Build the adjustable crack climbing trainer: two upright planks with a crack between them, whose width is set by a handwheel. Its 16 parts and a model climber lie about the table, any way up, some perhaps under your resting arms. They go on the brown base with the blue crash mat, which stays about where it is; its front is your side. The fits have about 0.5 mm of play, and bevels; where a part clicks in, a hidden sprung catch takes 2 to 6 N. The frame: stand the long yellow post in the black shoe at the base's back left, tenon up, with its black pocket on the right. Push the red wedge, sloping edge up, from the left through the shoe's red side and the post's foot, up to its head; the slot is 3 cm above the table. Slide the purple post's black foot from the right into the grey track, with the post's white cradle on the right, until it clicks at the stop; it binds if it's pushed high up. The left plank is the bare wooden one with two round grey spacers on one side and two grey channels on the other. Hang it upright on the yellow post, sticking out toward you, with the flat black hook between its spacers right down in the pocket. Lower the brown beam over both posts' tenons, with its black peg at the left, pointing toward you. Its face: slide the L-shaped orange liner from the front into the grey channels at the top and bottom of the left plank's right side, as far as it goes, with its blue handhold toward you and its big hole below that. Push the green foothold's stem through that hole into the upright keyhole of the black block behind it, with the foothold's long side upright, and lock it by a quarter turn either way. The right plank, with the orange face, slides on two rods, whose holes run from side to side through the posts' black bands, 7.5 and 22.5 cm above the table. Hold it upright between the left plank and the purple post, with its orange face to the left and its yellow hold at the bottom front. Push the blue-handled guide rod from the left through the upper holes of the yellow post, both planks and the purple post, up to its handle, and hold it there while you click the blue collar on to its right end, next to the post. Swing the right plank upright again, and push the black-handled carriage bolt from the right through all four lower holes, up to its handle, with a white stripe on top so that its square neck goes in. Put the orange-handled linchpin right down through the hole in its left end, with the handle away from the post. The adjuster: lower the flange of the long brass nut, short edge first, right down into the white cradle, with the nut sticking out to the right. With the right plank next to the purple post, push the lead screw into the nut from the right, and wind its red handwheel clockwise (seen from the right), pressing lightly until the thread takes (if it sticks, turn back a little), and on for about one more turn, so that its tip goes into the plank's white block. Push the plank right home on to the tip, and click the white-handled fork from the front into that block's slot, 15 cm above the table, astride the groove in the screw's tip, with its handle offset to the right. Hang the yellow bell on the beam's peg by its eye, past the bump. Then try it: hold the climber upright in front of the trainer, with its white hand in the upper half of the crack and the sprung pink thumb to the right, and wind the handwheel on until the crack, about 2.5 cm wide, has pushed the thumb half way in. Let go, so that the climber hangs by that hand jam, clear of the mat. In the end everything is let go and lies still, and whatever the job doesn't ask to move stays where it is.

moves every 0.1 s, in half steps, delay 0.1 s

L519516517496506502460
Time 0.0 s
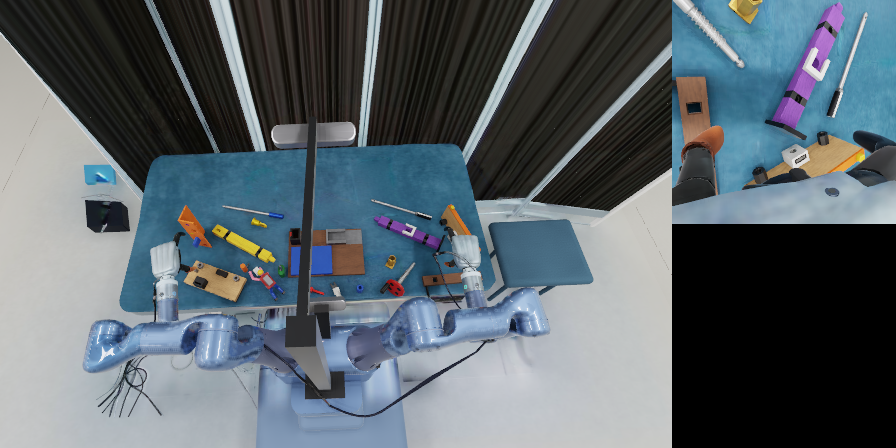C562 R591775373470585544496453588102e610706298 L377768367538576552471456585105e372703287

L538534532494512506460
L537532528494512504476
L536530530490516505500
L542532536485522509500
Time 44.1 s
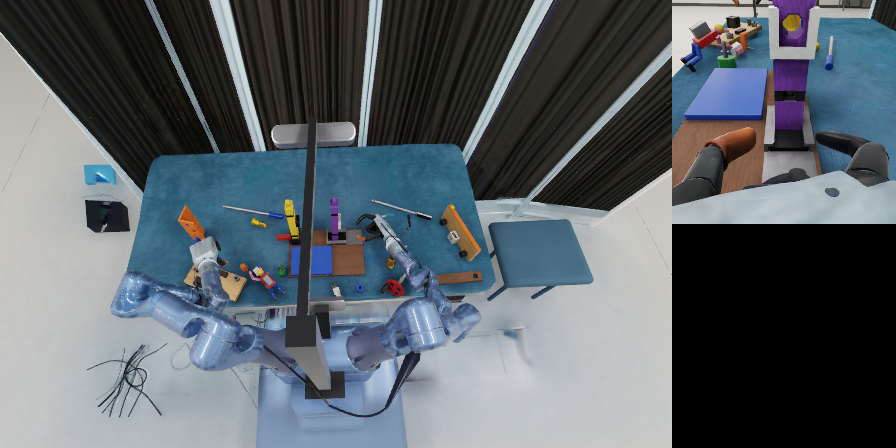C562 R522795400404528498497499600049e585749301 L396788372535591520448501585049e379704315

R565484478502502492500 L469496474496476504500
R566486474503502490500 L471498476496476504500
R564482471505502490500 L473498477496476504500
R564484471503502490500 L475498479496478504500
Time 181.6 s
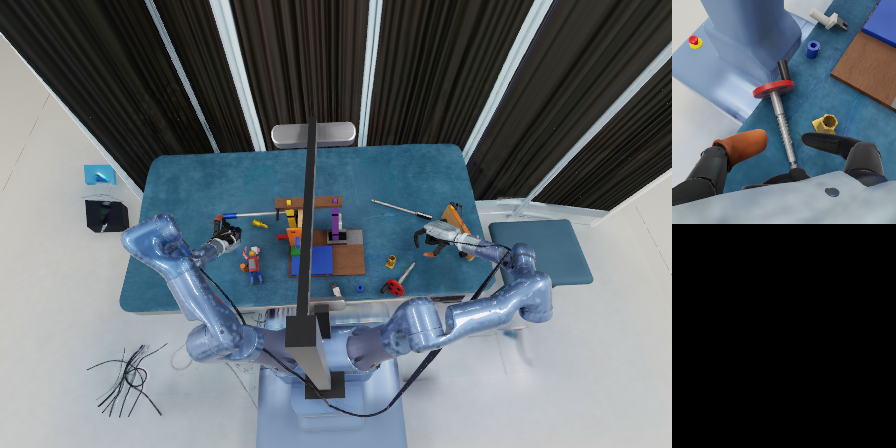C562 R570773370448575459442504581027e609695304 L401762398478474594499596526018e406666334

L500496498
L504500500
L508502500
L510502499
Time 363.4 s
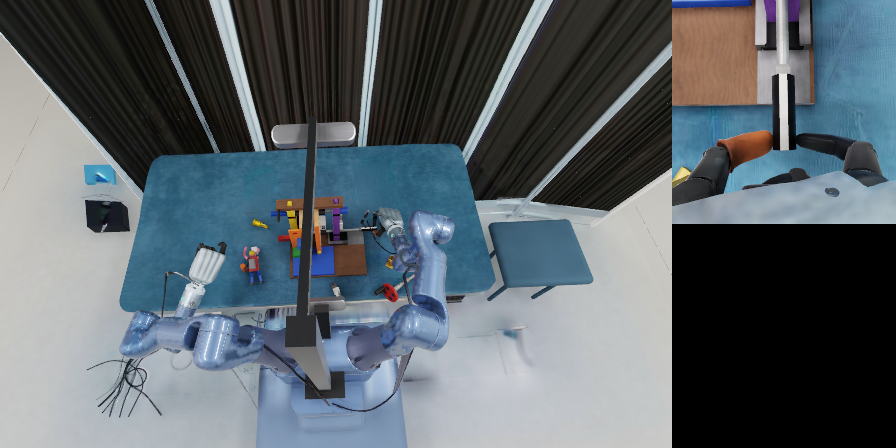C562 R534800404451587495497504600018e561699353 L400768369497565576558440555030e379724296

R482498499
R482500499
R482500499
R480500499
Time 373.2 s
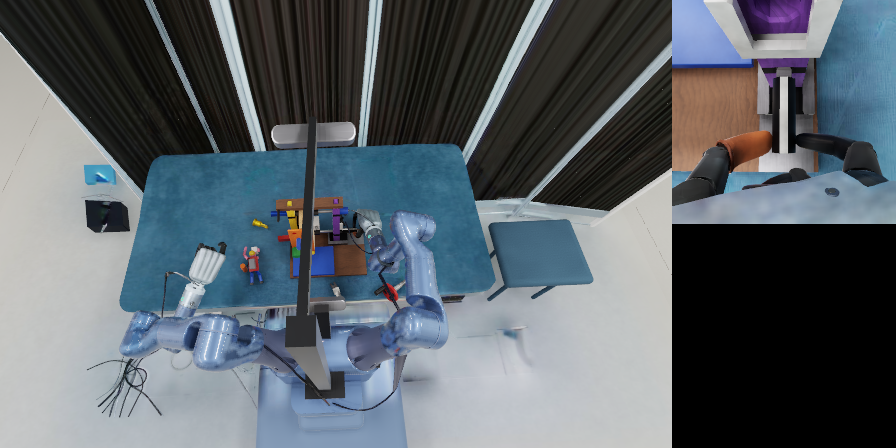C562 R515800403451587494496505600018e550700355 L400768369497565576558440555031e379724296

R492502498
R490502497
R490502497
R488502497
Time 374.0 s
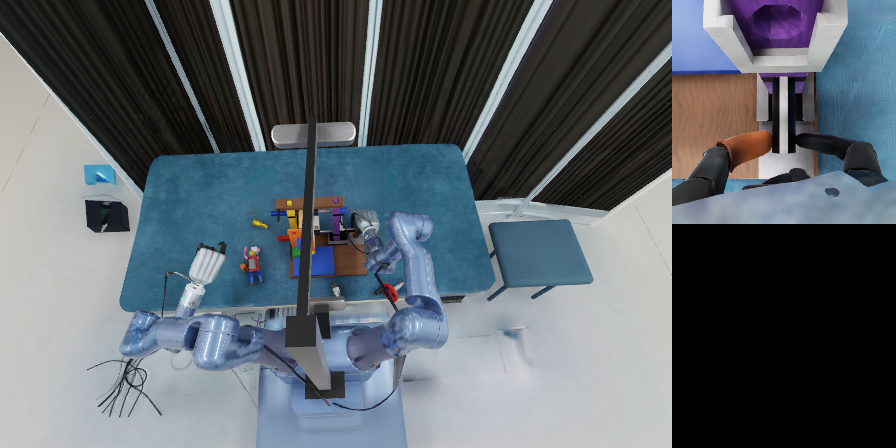C562 R513800403451587494496505600018e548700355 L400768369497565576558440555031e379724296

hold
hold
hold
R500500500500500500526 L500524500493500490505
R500500500500500498526 L500548500485498481505
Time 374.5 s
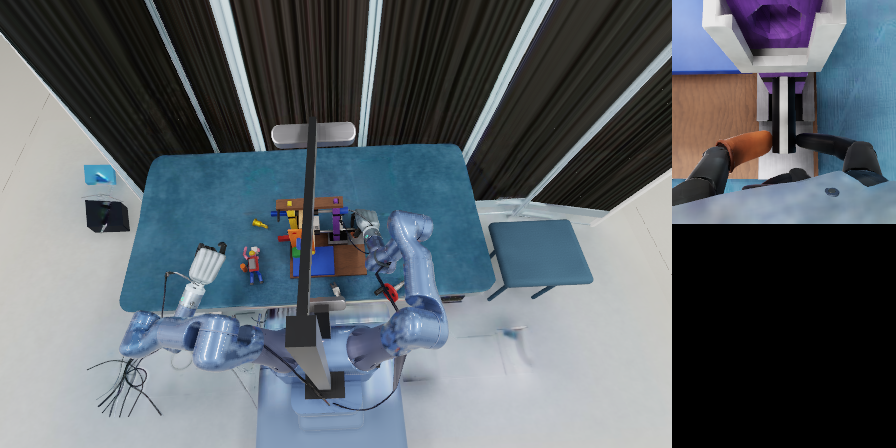C562 R513800403451587494496505600018e549700355 L400769369500567574556439555031e380725296

R508484500500500498517 L496554500481494477500
R520470501500502500505 L494548500479494473500
R534454502 L492538500481496475500
R542446500 L492534500481496477500
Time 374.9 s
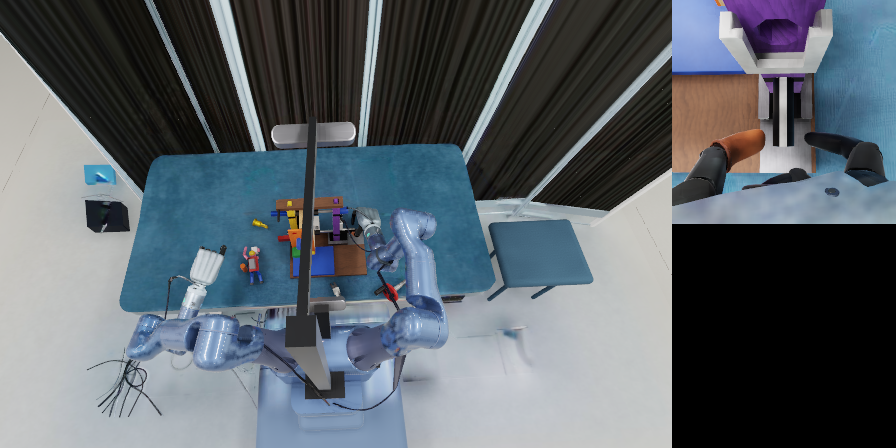C562 R515794403450587494496504600032e552695354 L399779369511576564543438566031e381728295

R540454502 L494524500487496483500
R551468491502500496500 L494522500487496485500
R561478477502500496500 L496522500485498481500
R573480476504502496500 L494524500485498481500
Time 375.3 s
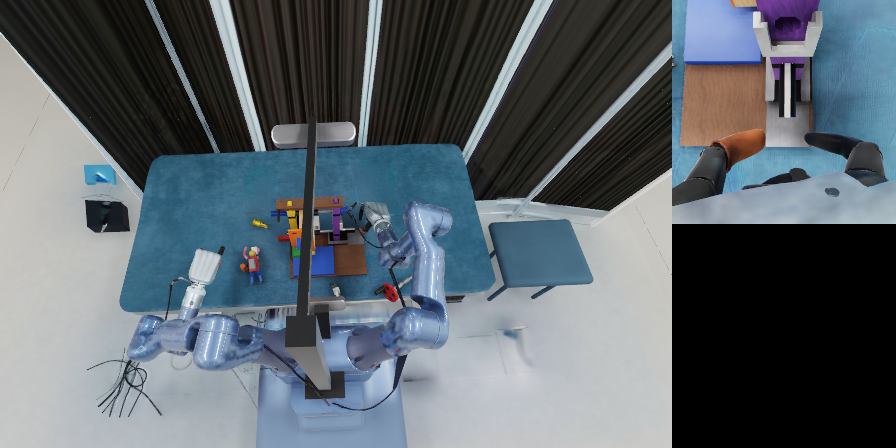C562 R524786401451587495496503600032e559688352 L398784369521580556533440573031e381728295

R572488474504502496500 L494522500487496483500
R574500468504502496500 L494522500485496483500
R572504464 L496522498485498481500
R547504477 L494514500491498489500
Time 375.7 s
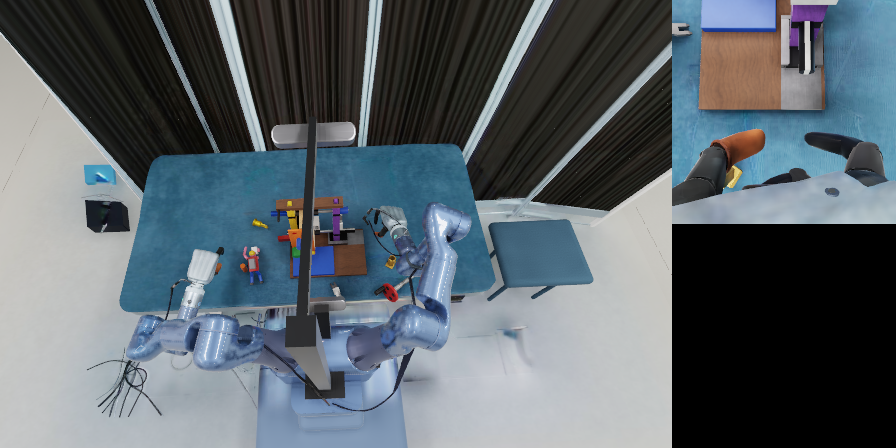C562 R538785395452588498496500600032e569687349 L397788369531582549524444579031e381728295

R547500479502502498500 L496514500490498491500
R558498473 L498518500487498485500
R576502466502502496500 L496520502485498481500
R545500478 L494524502483498477500
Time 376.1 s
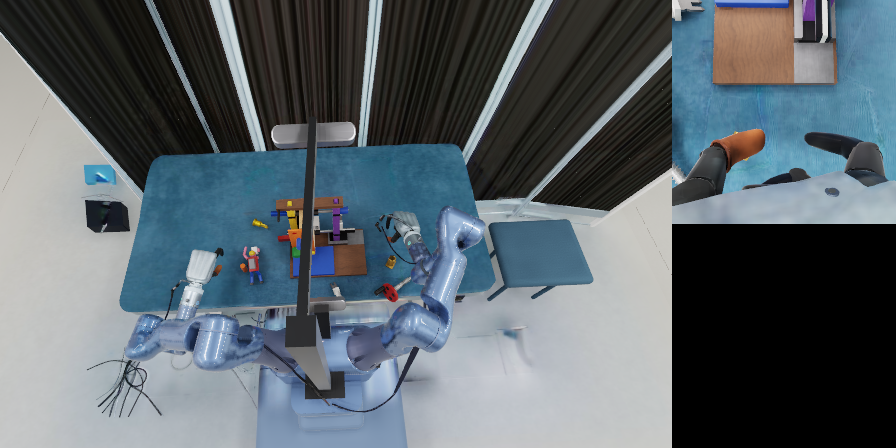C562 R548784391452588500496498600032e576687346 L397791369539582542517448584031e381727295

R519502491 L494528500479496475500
L494530500477496475500
R504502498 L496528500477496473500
R504502498 L496528502477496475500
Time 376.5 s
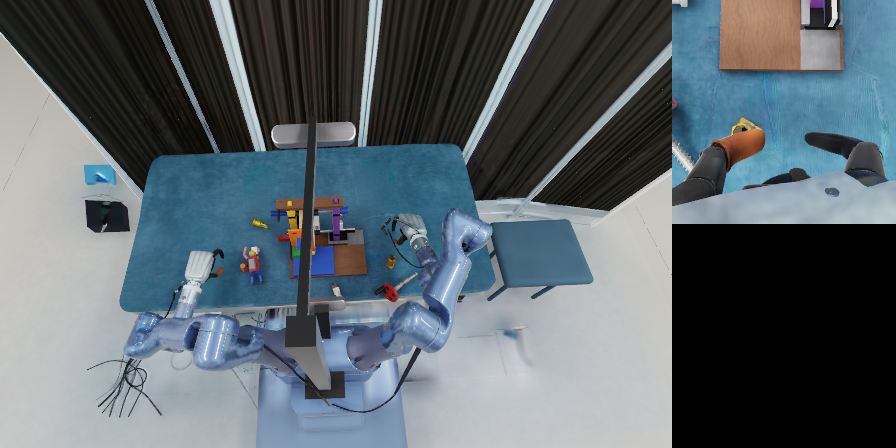C562 R550784389453588500496498600032e579688345 L396796369555578531505460591031e380726297

R506502498 L496528500477496475500
R504502498 L498526500479496475500
L500526502479496475500
L504526502477498473500
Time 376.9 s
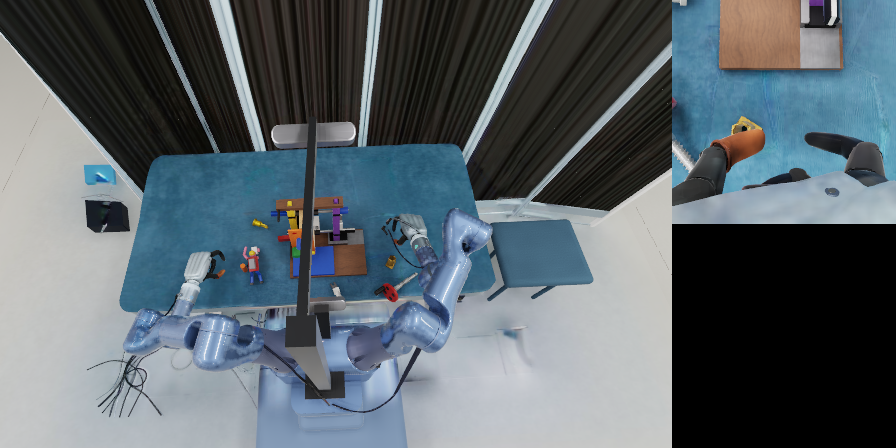C562 R550784389453588500497498600032e579688345 L396801369569569522495474596031e381725299

L508526502477498473500
L514526501477498475500
L520524501479498477500
L512516501487500485500
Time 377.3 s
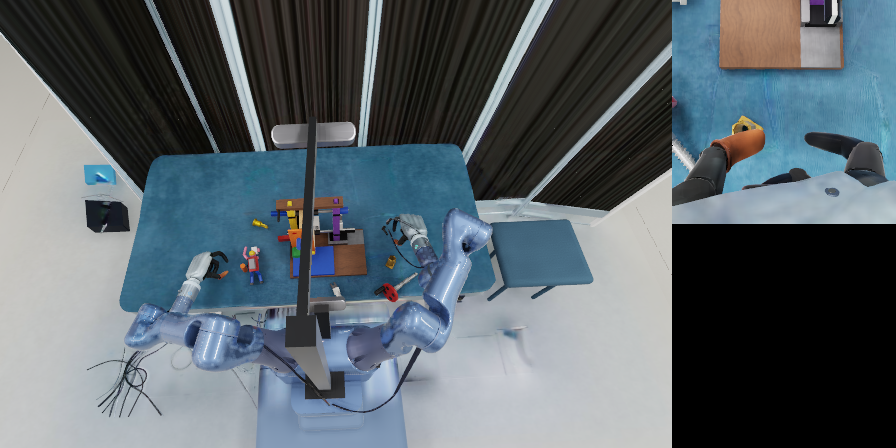C562 R550785389453588500497499600032e579688345 L398806369581556514490491599032e381725302

L512508501492500492500
L516506501494500496500
L518504503494500494500
L512502503496498494500
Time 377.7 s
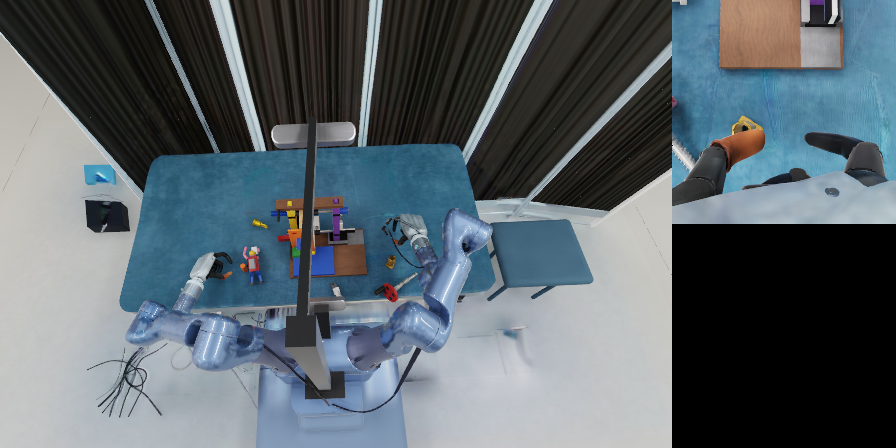C562 R550785389453588500497499600032e579688345 L401807370584553511489496599032e381725303

L512502503496498496500
L514504503496500496500
L510502503496500496500
L506502502
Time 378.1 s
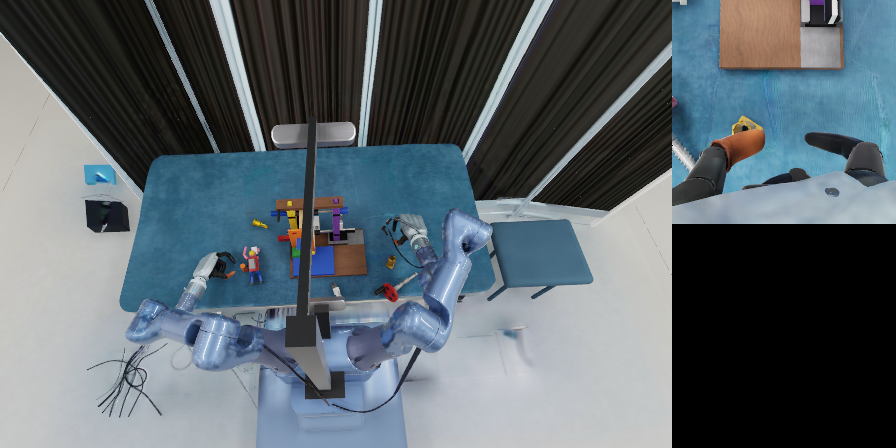C562 R550785389453588500497499600032e579688345 L404808370586550510489499599032e382725304

hold
hold
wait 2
L500490504500510500500
L500480508500522500500
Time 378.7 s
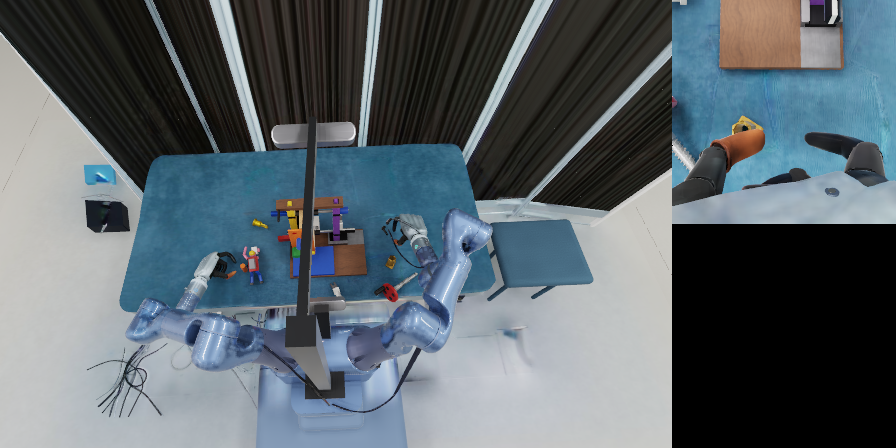C562 R550785389453588500497499600032e579688345 L404807370587549508490500600032e382724305

L497478510502528502500
L498484508502528504500
L506492502500528504500
L512498501500528502500
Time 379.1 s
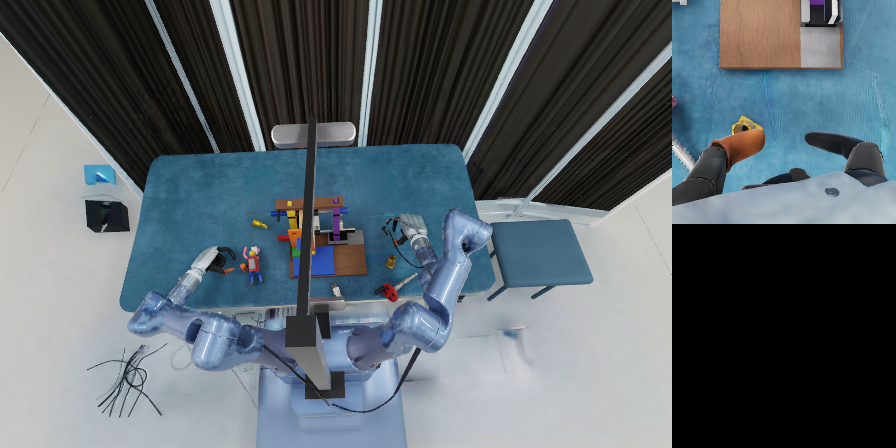C562 R550785389453588500497499600032e579688345 L404803372587549492509500600032e384725308

L510502501500518502500
L508504498502508502500
L504502496
L502502496
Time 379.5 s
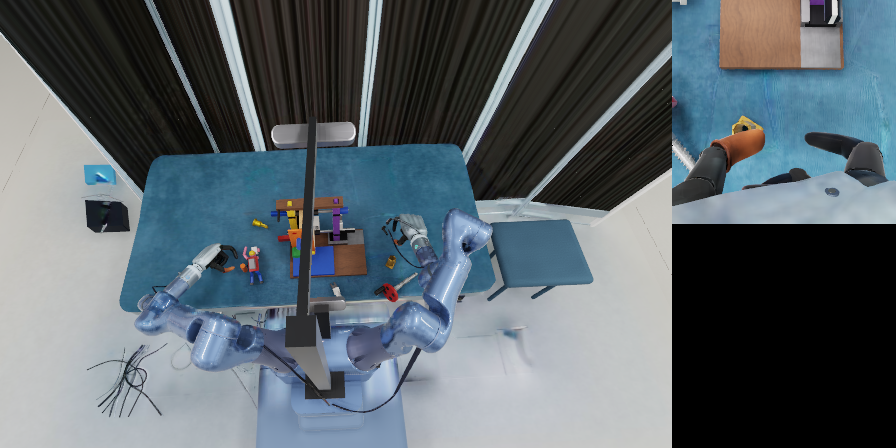C562 R550785389453588500497499600032e579688345 L405803372586550486516499599032e386728309

L502502496
L502502496
hold
hold
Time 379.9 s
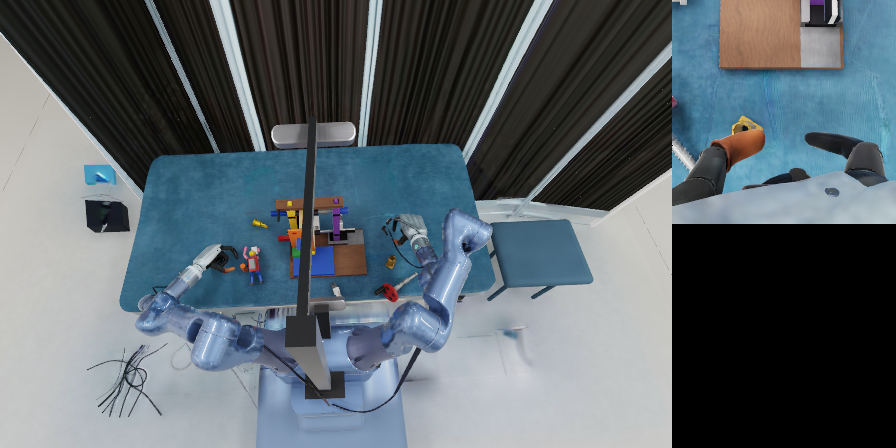C562 R550785389453588500497499600032e579688345 L405803372586550486517499599032e386728309

hold
hold
L514510497
L528518496
L534518496
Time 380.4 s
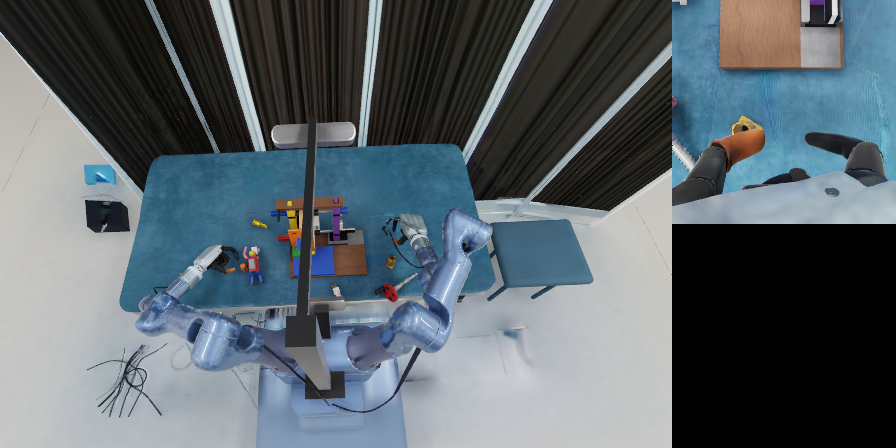C562 R550785389453588500497499600032e579688345 L408805371585550485517500599032e386728309

L530514500
L520510499
L516508501
L510504503500498500465
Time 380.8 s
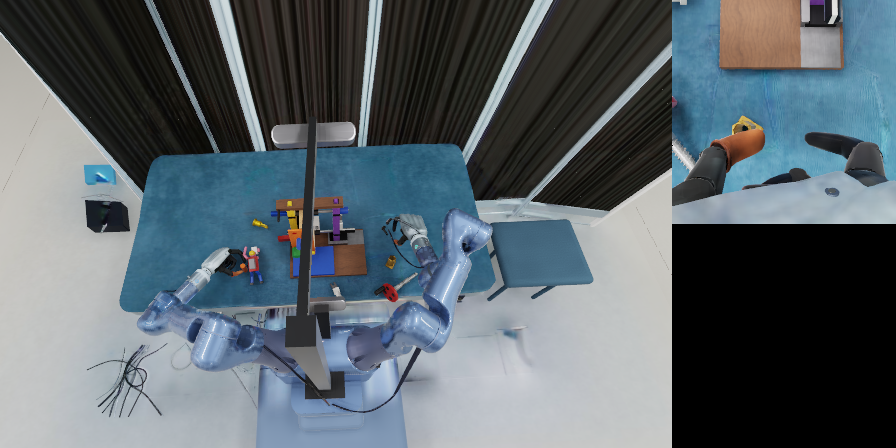C562 R550785389453588500497499600032e579688345 L412808370586550485517500599032e386729310

L504500502500498500465
L498498504500498500489
L498498506500500500488
L498498504500500500488
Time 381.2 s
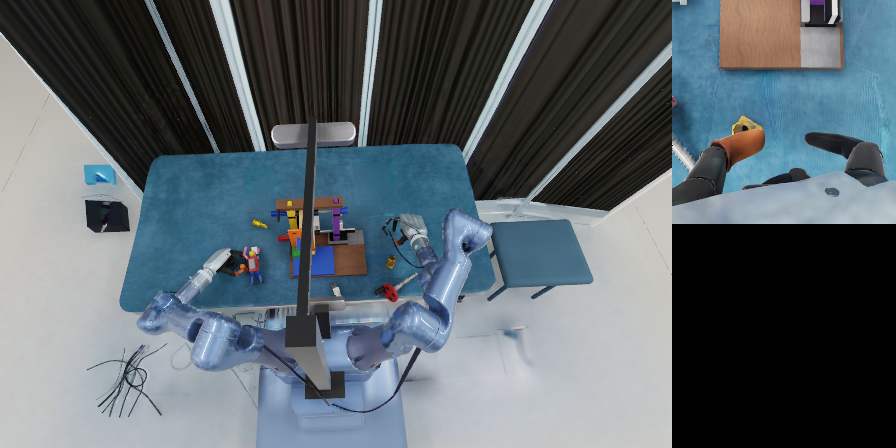C562 R550785389453588500497499600032e579688345 L413808370586549486516500599016e386728310

L500492502
L500486500
L498470504
L496458504
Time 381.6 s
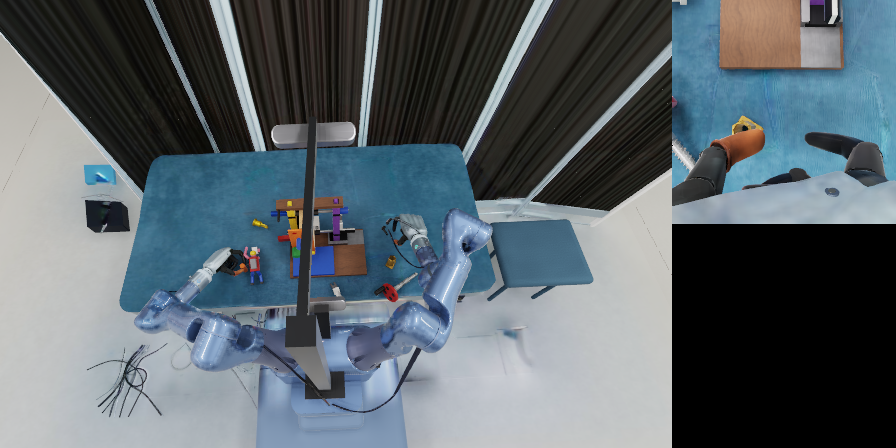C562 R550785389453588500497499600032e579688345 L413806370586550485517500599016e385725311

L496470506
L496488504
hold
hold
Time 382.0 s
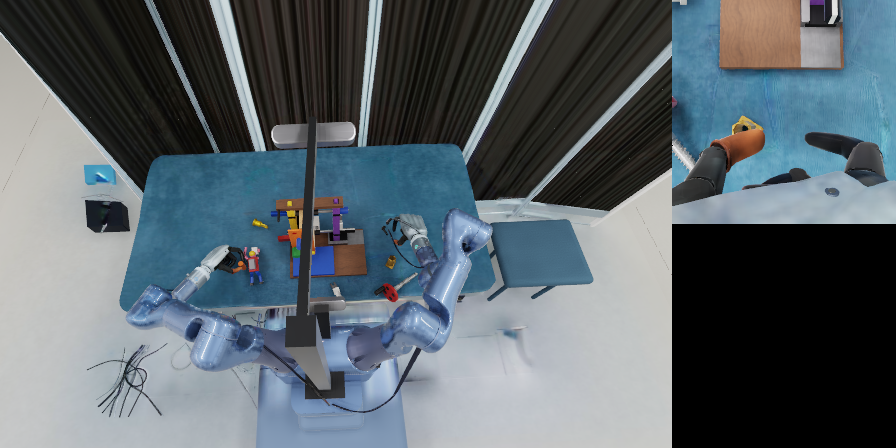C562 R550785389453588500497499600032e579688345 L413802370586549485517500599016e382719312

L498498504
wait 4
L500484496490494503490
L500468492478488505490
L503454490470484506490
L503456486467484510490
